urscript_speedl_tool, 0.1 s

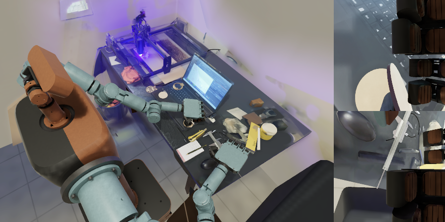R 274 834 384, 4 99 11, -91 8 -42, 52, tips -73 -70 110, -84 -132 118, -62 -145 115, -14 -81 62, 5 -92 53. L 162 931 632, -14 98 17, 92 6 38, 10, tips -70 78 103, -64 93 93, -43 108 98, -12 82 61, 8 92 53. Camera 977, 0 79 61, 100 0 0

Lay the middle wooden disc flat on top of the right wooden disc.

speedl(in_tool([0.000, 0.000, 0.000, 0.00, 0.00, 0.00]), a=5) # right
rq_move(159) # right
set_thumb([0.000, 0.000, 0.000]) # right
set_index([0.000, 0.000, 0.000]) # right
set_middle([0.000, 0.000, 0.000]) # right
set_ring([0.000, 0.000, 0.000]) # right
set_little([0.000, 0.000, 0.000]) # right
speedl(in_tool([0.000, 0.000, 0.000, 0.00, 0.00, 0.00]), a=5) # left
rq_move(241) # left
set_thumb([0.000, 0.000, 0.000]) # left
set_index([0.000, 0.000, 0.000]) # left
set_middle([0.000, 0.000, 0.000]) # left
set_ring([0.000, 0.000, 0.000]) # left
set_little([0.000, 0.000, 0.000]) # left
